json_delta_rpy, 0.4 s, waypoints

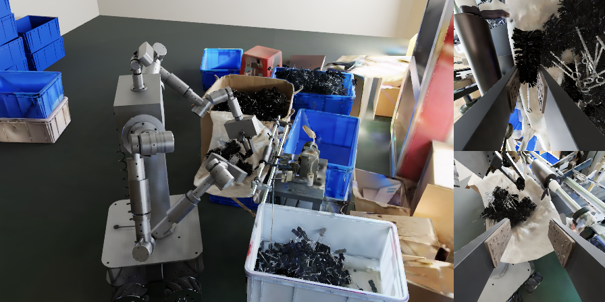R 329 -223 162, 39 69 -61, 72 -64 -26, 48. L 434 -28 117, 30 -26 -92, -79 47 -40, 18. Camera 109 -1553 1178, 11 82 -56, 99 -14 0

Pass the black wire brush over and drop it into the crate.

{"right": {"position": {"x": 0.1, "y": 0.0, "z": 0.1}, "grip": 0.62}, "left": {"position": {"x": -42.1, "y": -93.3, "z": 8.2}, "rotation": {"roll": -0.1, "pitch": -1.8, "yaw": -6.5}, "grip": 0.00}}
